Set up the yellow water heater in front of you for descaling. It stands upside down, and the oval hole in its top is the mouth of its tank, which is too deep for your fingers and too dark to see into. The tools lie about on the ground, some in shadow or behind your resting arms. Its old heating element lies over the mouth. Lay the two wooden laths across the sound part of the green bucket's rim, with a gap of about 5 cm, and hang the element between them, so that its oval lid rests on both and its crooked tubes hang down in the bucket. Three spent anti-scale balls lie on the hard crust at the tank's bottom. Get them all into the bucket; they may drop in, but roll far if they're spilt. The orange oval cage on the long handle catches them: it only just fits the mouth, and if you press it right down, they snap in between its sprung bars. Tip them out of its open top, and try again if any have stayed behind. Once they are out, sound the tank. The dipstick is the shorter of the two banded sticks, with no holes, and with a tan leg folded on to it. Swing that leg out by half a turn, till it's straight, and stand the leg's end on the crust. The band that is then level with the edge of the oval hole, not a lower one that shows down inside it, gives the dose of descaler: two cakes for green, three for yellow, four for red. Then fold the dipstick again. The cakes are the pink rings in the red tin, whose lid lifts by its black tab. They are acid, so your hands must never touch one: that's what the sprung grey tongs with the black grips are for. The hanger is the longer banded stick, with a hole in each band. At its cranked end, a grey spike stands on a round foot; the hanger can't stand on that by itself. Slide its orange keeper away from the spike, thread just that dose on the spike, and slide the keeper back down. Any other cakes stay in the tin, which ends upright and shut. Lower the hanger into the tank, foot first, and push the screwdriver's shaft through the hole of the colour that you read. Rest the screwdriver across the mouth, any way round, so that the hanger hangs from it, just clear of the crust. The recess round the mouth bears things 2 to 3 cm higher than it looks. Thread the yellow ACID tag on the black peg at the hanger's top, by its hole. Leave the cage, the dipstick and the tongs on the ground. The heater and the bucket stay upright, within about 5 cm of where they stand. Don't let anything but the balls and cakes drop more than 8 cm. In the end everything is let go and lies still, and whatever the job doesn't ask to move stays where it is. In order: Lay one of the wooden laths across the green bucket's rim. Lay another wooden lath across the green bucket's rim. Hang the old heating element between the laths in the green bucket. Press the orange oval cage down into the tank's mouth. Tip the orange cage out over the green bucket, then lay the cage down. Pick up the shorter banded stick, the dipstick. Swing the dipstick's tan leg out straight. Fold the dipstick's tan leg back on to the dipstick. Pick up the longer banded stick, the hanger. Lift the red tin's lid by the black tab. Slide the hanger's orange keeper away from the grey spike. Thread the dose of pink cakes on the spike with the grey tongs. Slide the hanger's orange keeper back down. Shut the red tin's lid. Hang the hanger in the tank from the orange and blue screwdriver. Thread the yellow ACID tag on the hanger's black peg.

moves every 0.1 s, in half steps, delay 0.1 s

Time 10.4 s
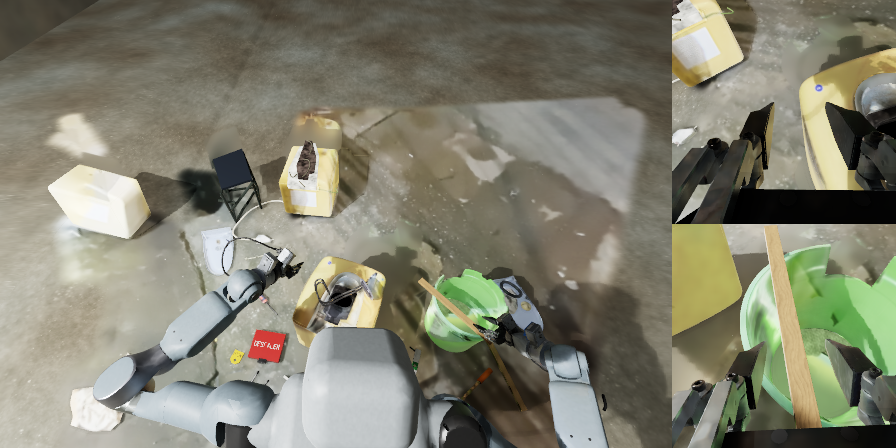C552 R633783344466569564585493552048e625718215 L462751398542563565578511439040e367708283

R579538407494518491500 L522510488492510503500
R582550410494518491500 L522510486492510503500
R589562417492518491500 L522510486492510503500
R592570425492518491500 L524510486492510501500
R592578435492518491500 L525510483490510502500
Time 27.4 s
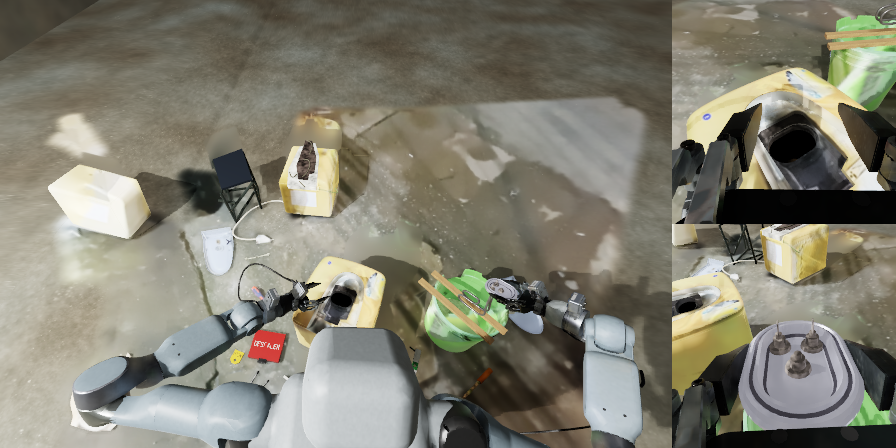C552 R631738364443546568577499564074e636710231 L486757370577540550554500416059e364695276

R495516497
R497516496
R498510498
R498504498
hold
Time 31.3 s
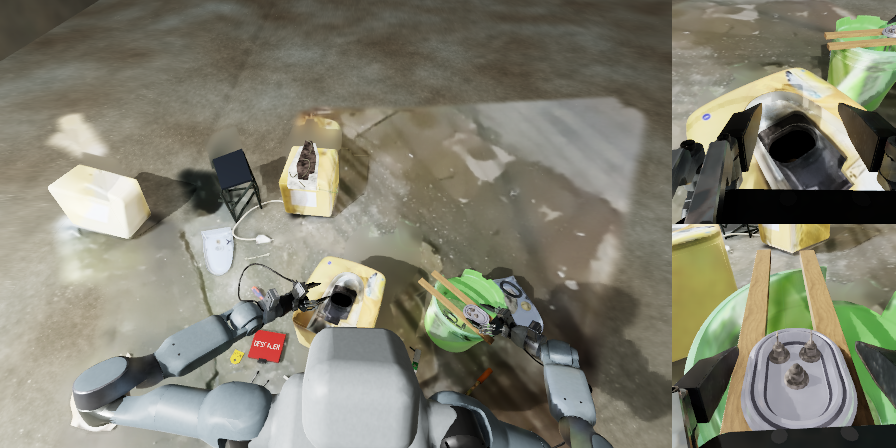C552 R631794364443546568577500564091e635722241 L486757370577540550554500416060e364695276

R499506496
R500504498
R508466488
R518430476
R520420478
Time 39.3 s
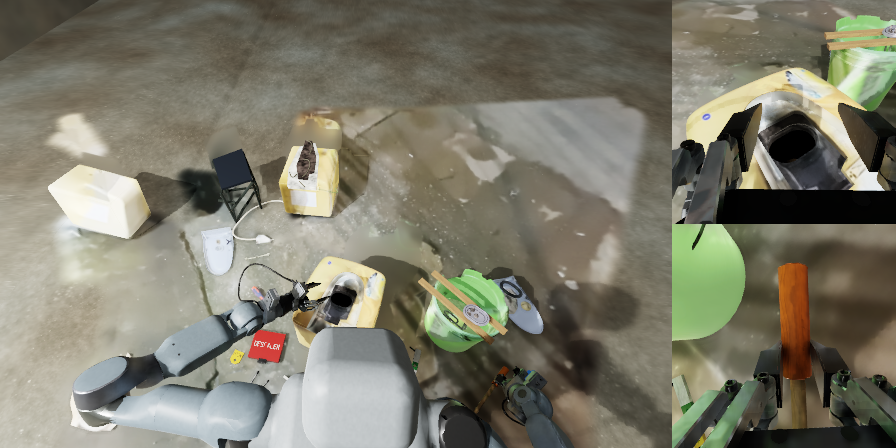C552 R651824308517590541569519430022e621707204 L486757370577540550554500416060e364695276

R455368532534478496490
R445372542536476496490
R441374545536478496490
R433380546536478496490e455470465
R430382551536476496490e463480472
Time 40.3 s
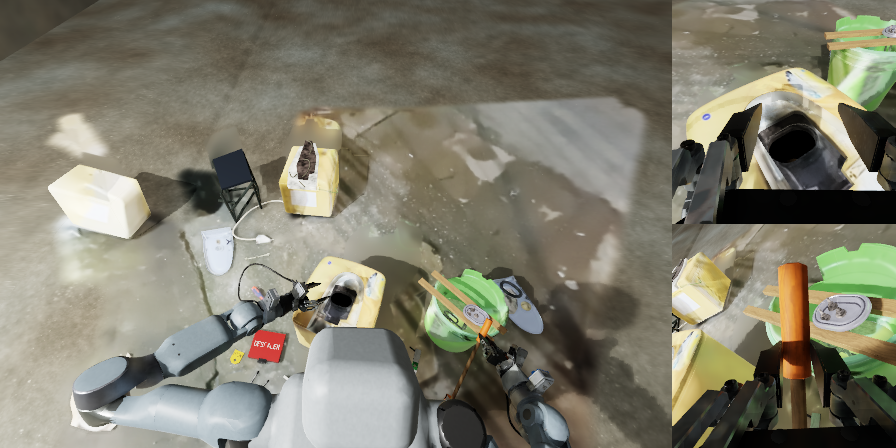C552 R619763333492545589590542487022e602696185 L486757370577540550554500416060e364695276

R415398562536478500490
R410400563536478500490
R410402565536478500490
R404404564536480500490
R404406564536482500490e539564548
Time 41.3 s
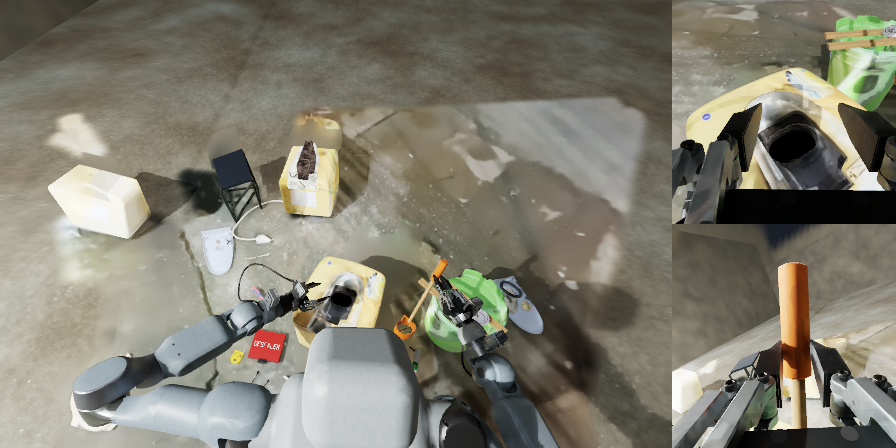C552 R571714368462482591586529541022e622720211 L486757370577540550554500416060e364695276

R401444540522494500490
R414458531518498499490
R419464525516500497490e525530593
R424472520512500498490e504548579
R430472517510502498490
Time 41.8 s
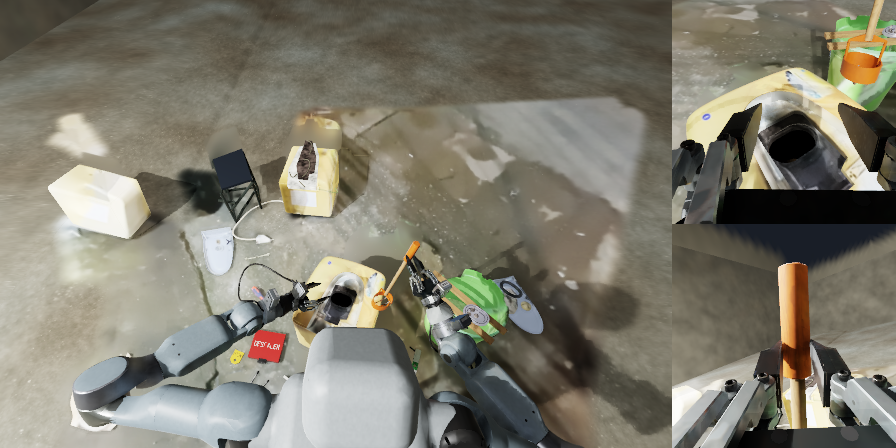C552 R552705376461470587587520545022e631727235 L486757370577540550554500416060e364695276

R424474516509506496490
R413476515509508496490
R399480512509510494490
R392486509506514491490
R387496502502518489490
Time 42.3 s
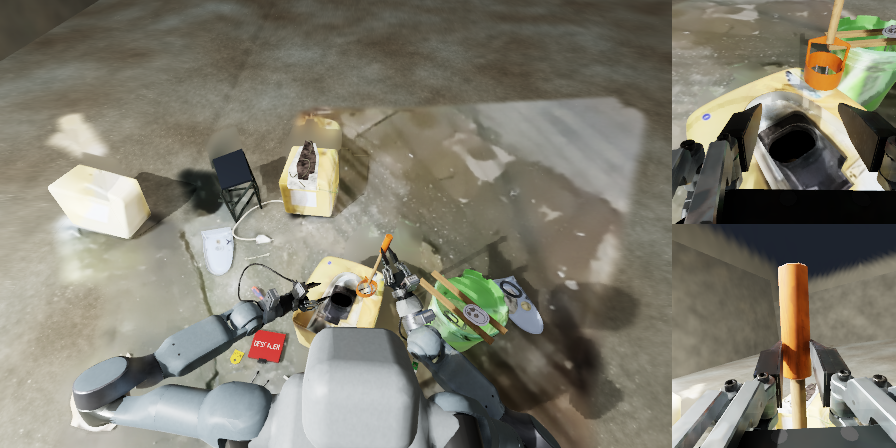C552 R531702381468467589592509537022e619750253 L486757370577540550554500416060e364695276

R386504496498520488490e362602567
R393514495496514491490e373578549
R408520496495510495490
R425524503497506496490
R434520506
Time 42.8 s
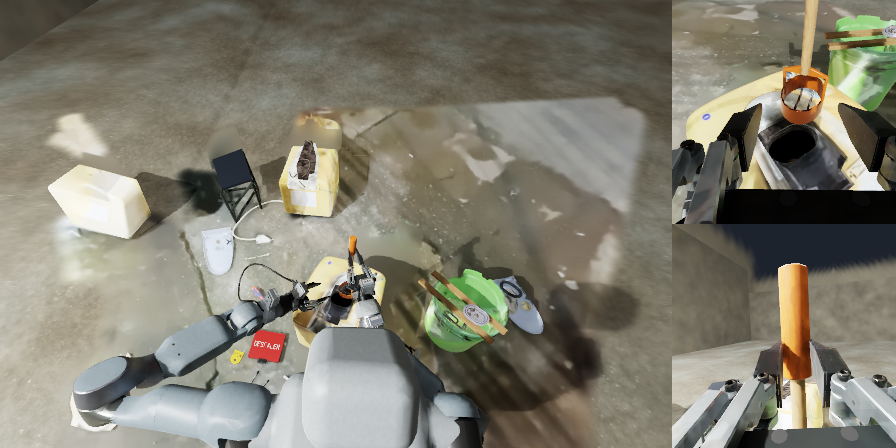C552 R507705381479471593597500522022e591770267 L486757370577540550554500416060e364695276

R467512506
R488502502
R502496500
R502496500
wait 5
L524500520500500500484
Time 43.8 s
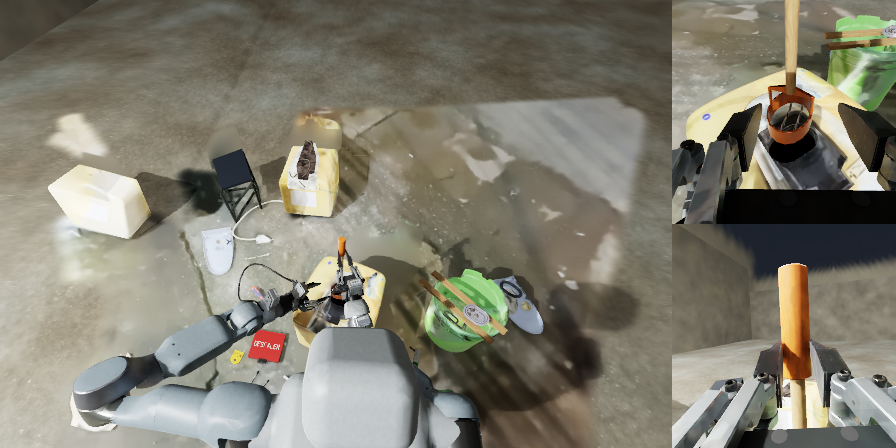C552 R501707382479471593597500522022e585772270 L486757370577540550554500416060e364696277

L547500538500500500484
L555496545500500500489
L548496544
L539496536
L530496529
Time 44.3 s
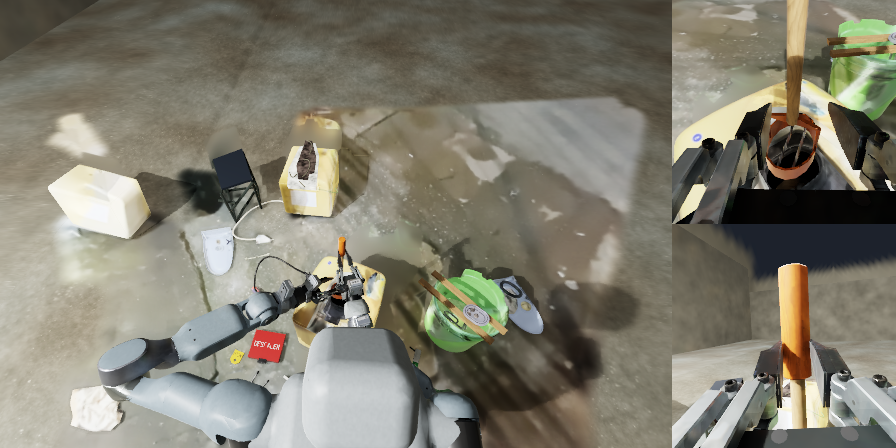C552 R501707382479471593597500522022e585772270 L498757378577541549554499416044e368702290

L525498524
L527496524
L515498516500500500460
L501498508500500500460
L497500505500500500468
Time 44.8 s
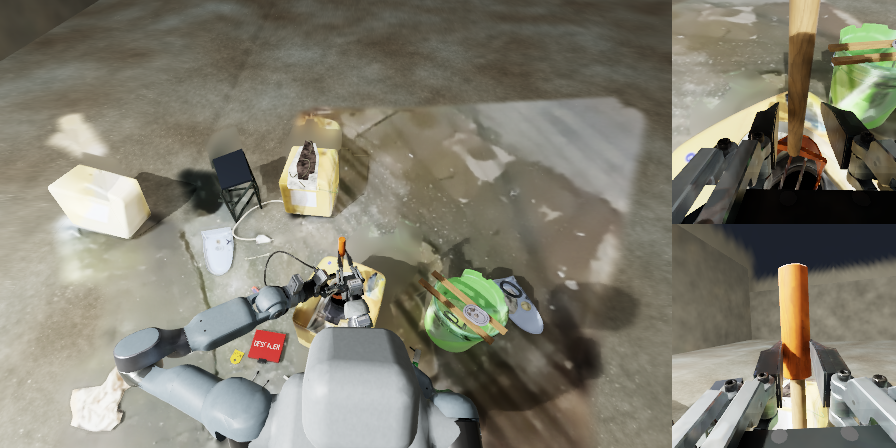C552 R501707382479471593597500522022e585772270 L504757382577541549554499416023e371705297

L498498502500500500487
L498498502500500500488
L498498502500500500488
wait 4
R500502500498500500529
R500502500498500500529
R500500500500500500524
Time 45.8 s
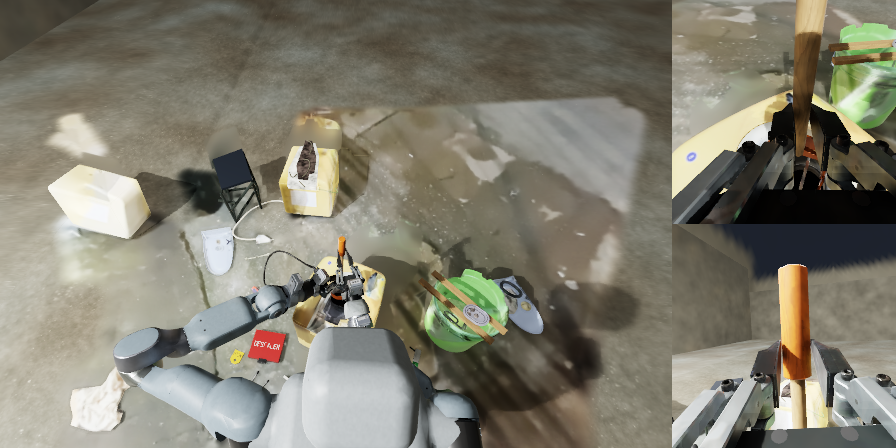C552 R501707382479471593597500522033e585772270 L503757383577541549554499416012e371705297

R500502502500500500508
hold
hold
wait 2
L502500500500508500490
L502502498500516500490
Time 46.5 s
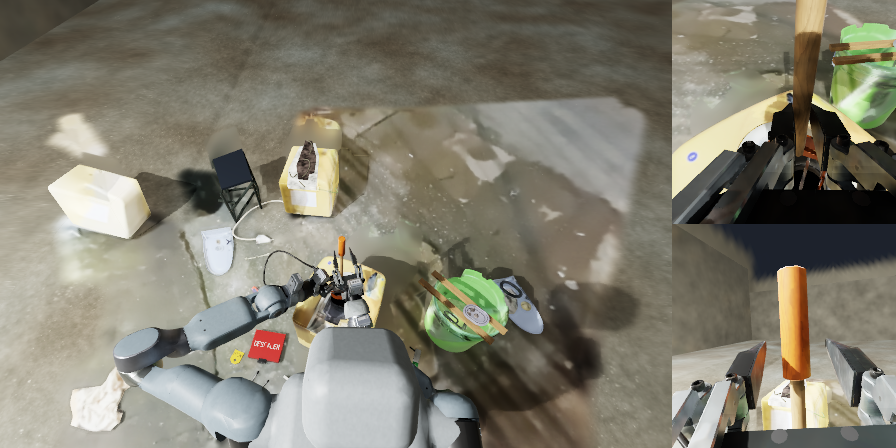C552 R501707382479471593597500522049e584772270 L503757382578541548553499415012e371705298

L498502502502526500490
R500498500 L500504500500538500490
R502496498498498498500 L497506505500546502490
R502494498496496499500 L495506509500550502490
R504486497498494500500 L494508511500546502490
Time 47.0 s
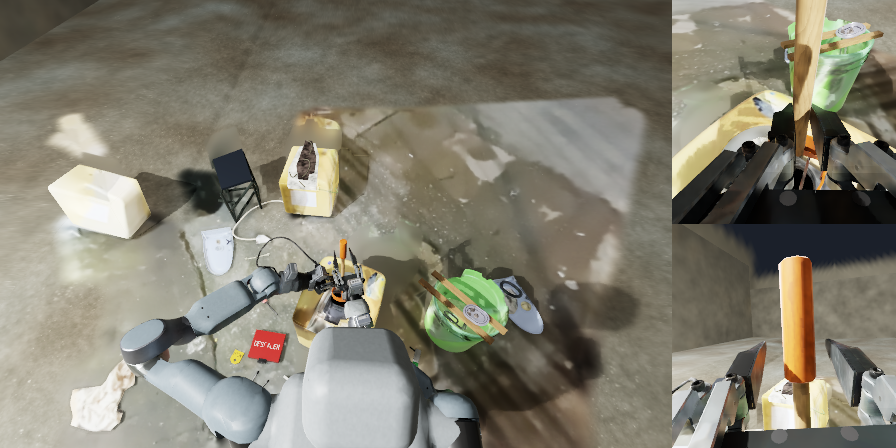C552 R501707382478473594597500523049e585772270 L505757379590541517520499402012e374705304

R504484497498494500500e515492514 L494508513500542502490
R504486497498496498500e513494514 L496508511500532500490e540520552
R503484495498496498500 L496506513500522500490e533520539
R501488496 L495504509500510500490
R502488498 L499504506
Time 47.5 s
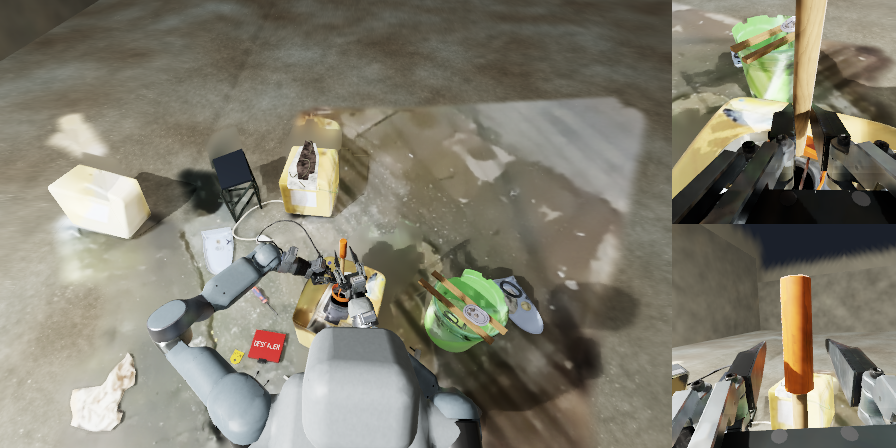C552 R501705382473476593596500527049e588771271 L505758379591541489488499401012e383708317

R500494498500498500460
R500494498500498500460
R502494498500500500462
R500496498500500500479
R500496498500500500479
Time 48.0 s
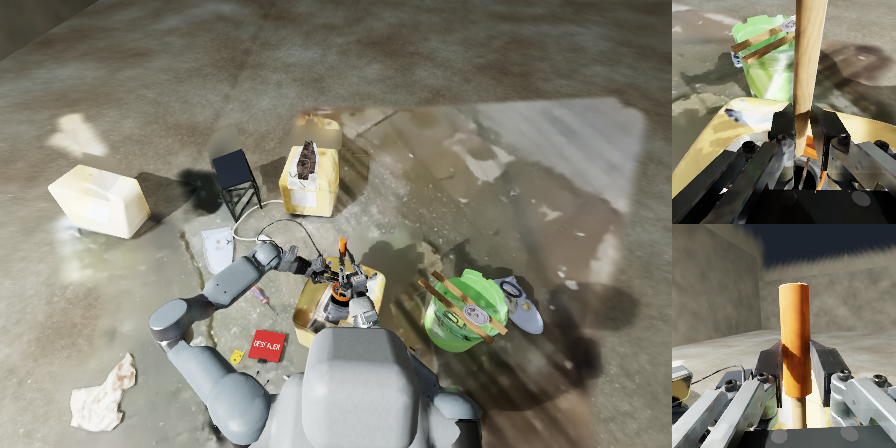C552 R501705382473476593596500528022e588771272 L505758379590541488488499401012e384708317

R500496498500500502479
hold
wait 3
L500502500500500500540
L500502500500500500540
L500500500498502500540
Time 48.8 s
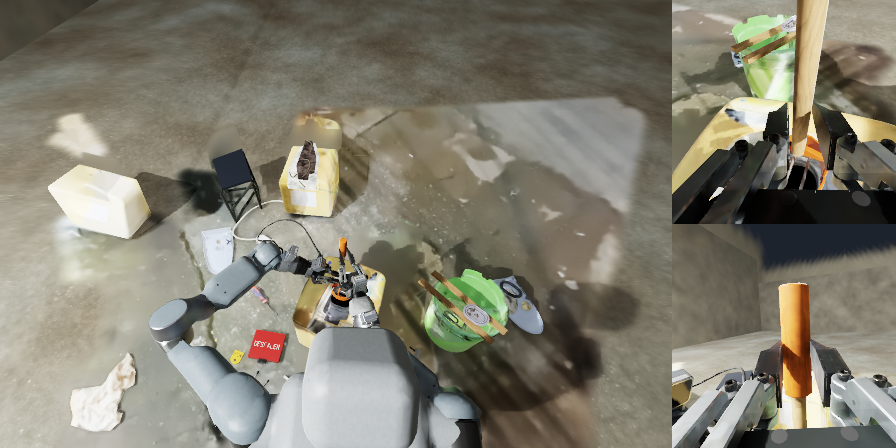C552 R501704382473476593596501528022e587771272 L505758379590541489488499401028e384708317

R500506502 L498498500500502500521
R500504502 L500498502500500500508
R500504502 L500496502
R500504502
hold
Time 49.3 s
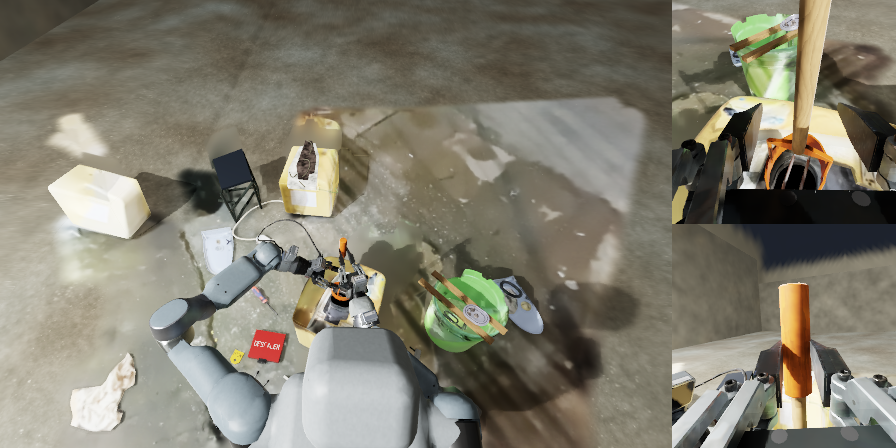C552 R501704381473476593596501528022e587771272 L504758380590541488487499401059e384708317

hold
L468500502500500500540
L436502503500498502540
L414506509501492506531
L414508505501492508512
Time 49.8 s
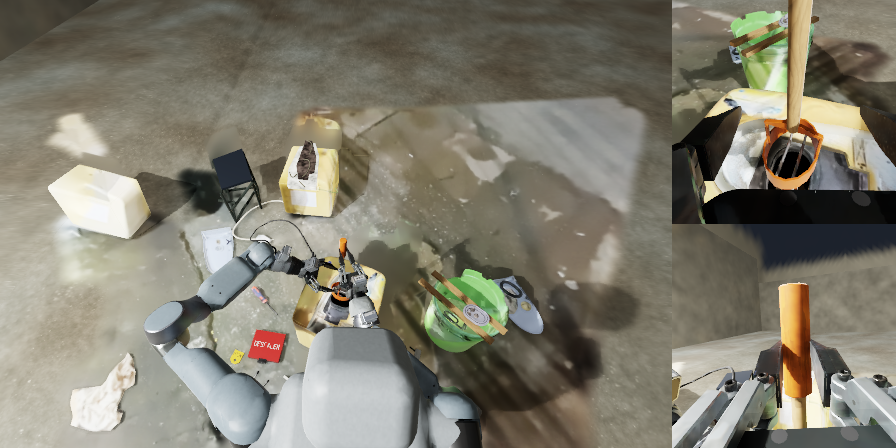C552 R501704382473476593596501528022e587771272 L496759380590542489488498401094e381707314

L413512499502490514500
L412516497503488518500
L426512495502488514500e471492448
L442510496502490512500e478496457
L473506495501496506500
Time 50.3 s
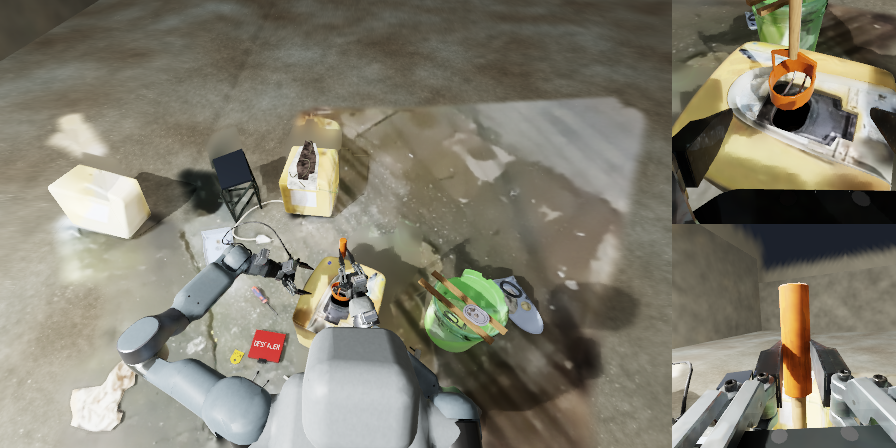C552 R501704382473476593596501528022e588771272 L474762380585553498498499400101e373703302

L493500497
hold
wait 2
R500514500500498498490
R500530500500496498490
R502542500
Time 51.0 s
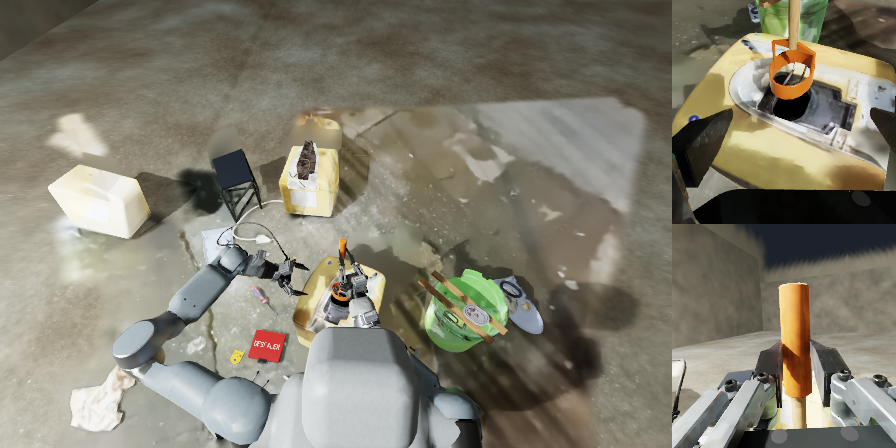C552 R501705382472476593596500529022e589771271 L472762380584554500500500400101e372702300

R502544500498498498490
R498544500
R498544500
R498554498
R498562498
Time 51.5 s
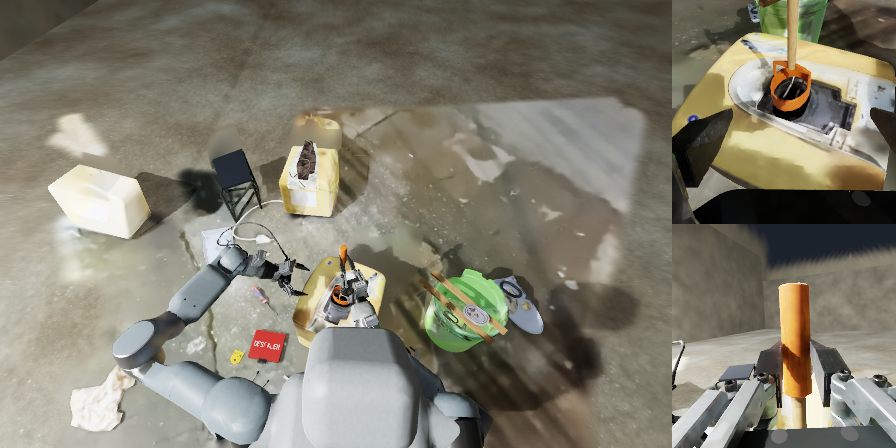C552 R502715382471476593595500530022e594769265 L472762380584554499500500400101e372702300

R496588499e503500457
R496606499e499502451
R500620502
R500614502
R498588500
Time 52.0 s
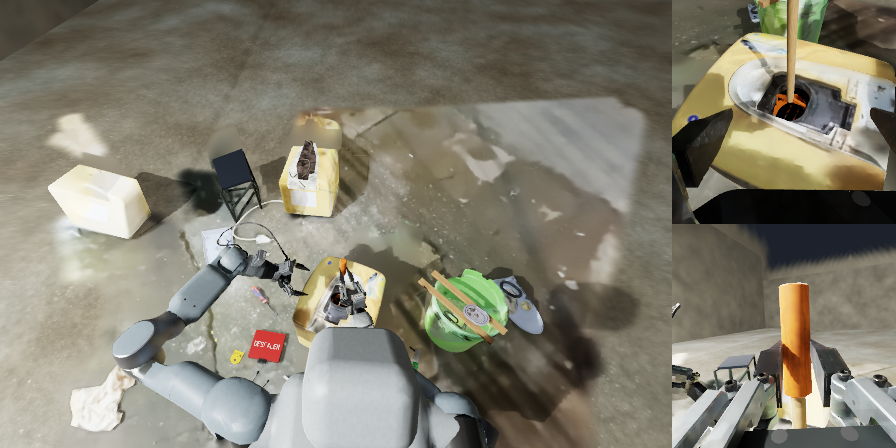C552 R502737382471476592595500530022e595769257 L472762380584554499500500400101e372702300

R496564499
R497544496e489504484
R498540498e487506484
R500538500
R500542500
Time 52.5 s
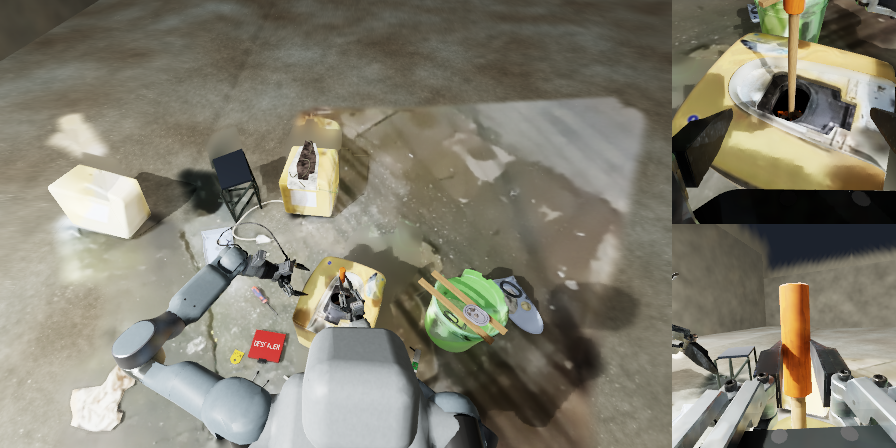C552 R501750382470476592595500531022e594769254 L472762380584554499500500400101e372702300

R498528498
R498512498
R498512498
R498512498
R498512498
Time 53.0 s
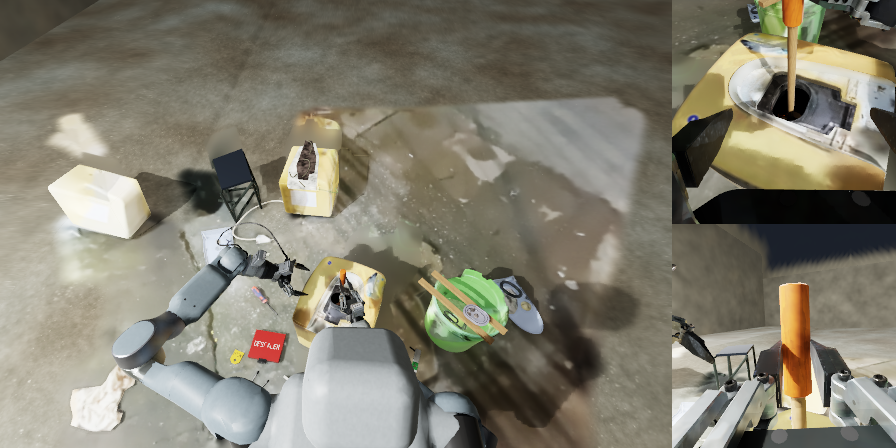C552 R502753382470476592595500530022e593769253 L472762380584554499500500400101e372702300

R498512498
R498512498
R498510498
R498510498
R498510498
R498510500
R498510500
R498510498
R498510498
R500510500
R500510500
R500514500
R498518500
R498516500
R498516500
R500478500
R500438500
